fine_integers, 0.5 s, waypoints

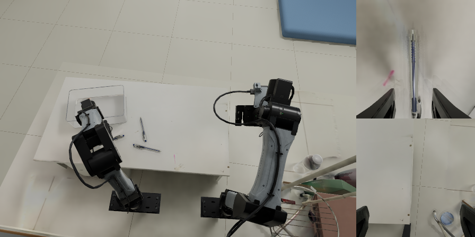R 278 -229 577, 48 1 -88, 4 -100 1, 98. L 263 359 298, 0 0 -100, 90 44 0, 41. Camera -104 16 1258, 46 2 -89, 6 -100 1
27821,-22909,57714,-30433,-588,-7721,9820,26266,35859,29840,-16587,-26667,-80,4072

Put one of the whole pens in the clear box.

27816,-22885,57713,-30421,-590,-7715,9820,26340,35622,28170,-16626,-26731,-79,2271
